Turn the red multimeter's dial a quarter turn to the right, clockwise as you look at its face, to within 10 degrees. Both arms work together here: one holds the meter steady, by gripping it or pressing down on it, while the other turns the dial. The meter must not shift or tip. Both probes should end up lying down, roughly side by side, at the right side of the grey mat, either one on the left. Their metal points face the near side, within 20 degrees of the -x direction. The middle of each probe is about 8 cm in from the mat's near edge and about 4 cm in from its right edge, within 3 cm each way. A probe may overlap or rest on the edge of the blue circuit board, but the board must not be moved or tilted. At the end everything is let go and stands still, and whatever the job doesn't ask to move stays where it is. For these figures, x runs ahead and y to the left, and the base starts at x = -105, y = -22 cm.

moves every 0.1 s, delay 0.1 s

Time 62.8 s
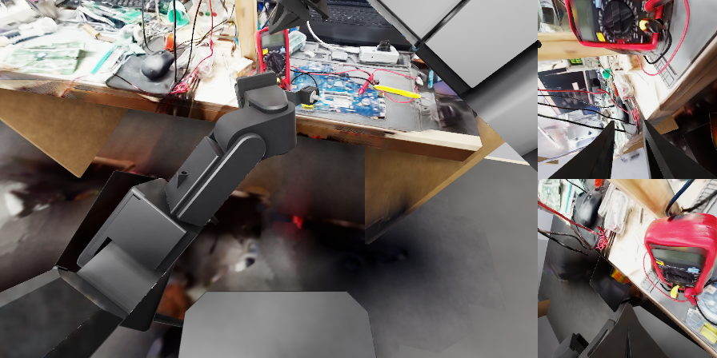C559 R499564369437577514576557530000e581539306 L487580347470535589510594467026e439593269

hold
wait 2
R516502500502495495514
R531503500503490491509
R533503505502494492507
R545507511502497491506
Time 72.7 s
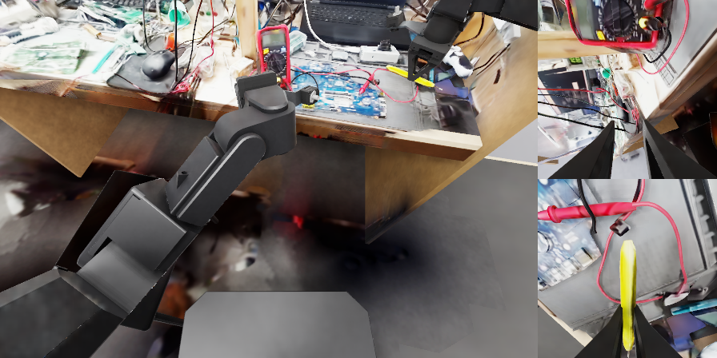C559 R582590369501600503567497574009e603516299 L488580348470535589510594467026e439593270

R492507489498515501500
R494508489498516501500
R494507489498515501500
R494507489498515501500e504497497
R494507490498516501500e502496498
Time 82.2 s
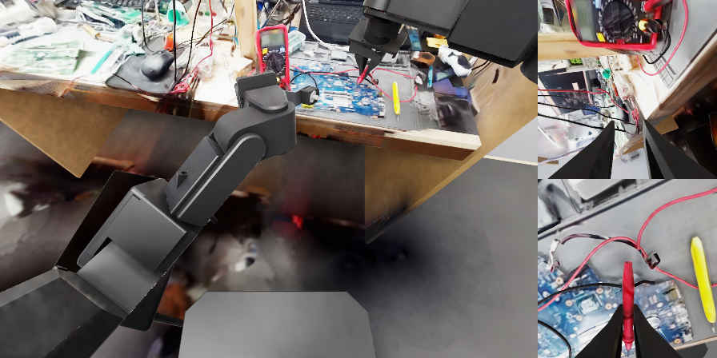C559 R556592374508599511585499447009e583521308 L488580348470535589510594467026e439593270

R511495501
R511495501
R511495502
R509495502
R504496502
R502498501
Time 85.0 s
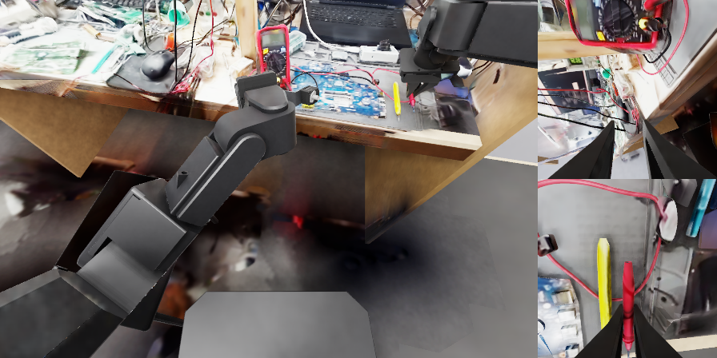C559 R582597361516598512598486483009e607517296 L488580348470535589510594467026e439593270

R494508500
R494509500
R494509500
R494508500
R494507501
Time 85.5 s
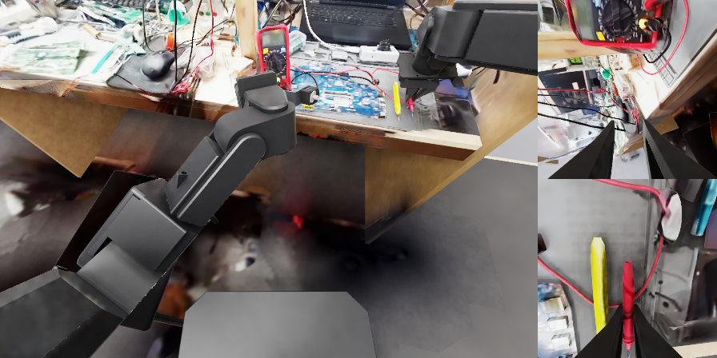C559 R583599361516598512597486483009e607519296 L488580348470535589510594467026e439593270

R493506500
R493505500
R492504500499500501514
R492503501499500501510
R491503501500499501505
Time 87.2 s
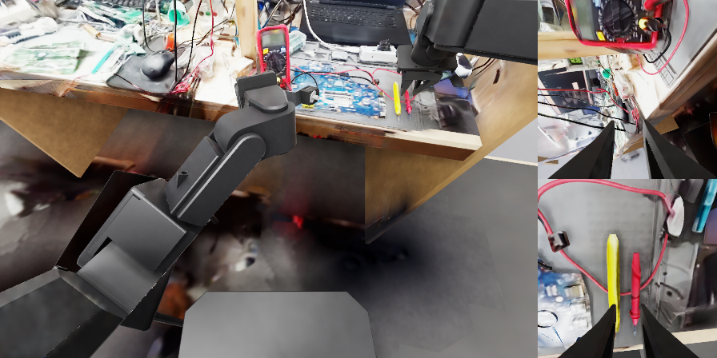C559 R578590362515598511597487481029e605515297 L488580348470535589510594467026e439593270

R464462503501497499516
R462462504501497499524
R466461503501498500517
R481475503502499499509
R495489502
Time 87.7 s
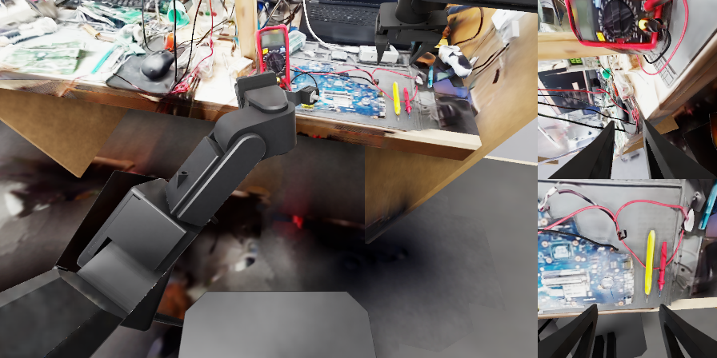C559 R561574363514598512598488483059e598506301 L488580348470535589510594467026e439593270

R504498500
R505499500
R505499500
R505499500
R504499500
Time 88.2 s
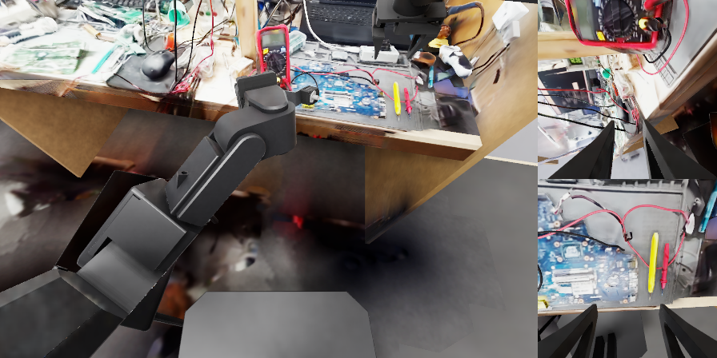C559 R562573363515598512598487483059e597504301 L488580348470535589510594467026e439593270

R503500500
hold
hold
hold
hold
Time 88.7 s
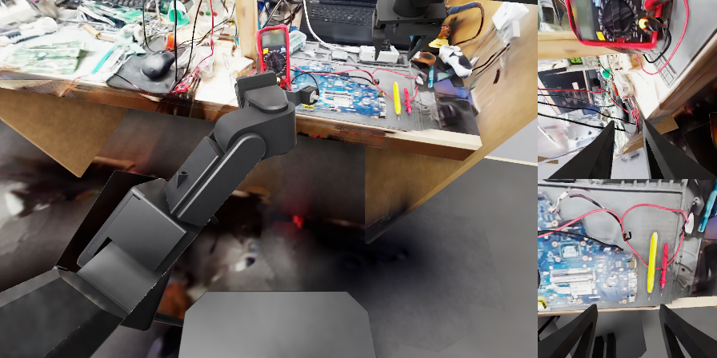C559 R562574363515598512598487483059e597504301 L488580348470535589510594467026e439593270

hold
hold
hold
hold
hold
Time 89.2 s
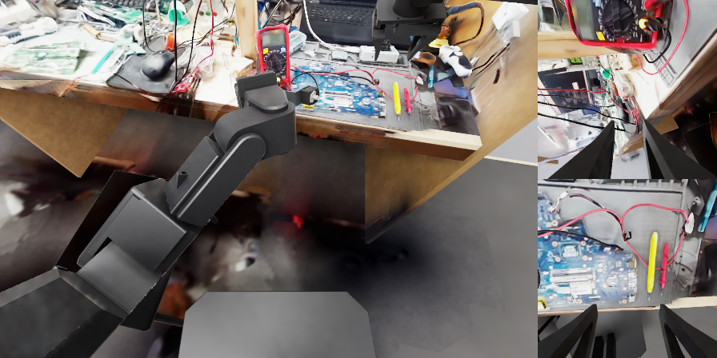C559 R562574363515598512598487483059e597504301 L488580348470535589510594467026e439593270

hold
hold
hold
hold
hold
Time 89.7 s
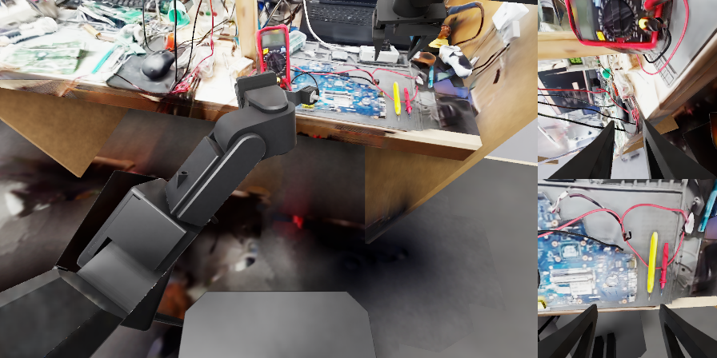C559 R562574363515598512598487483059e597504301 L488580348470535589510594467026e439593270

done
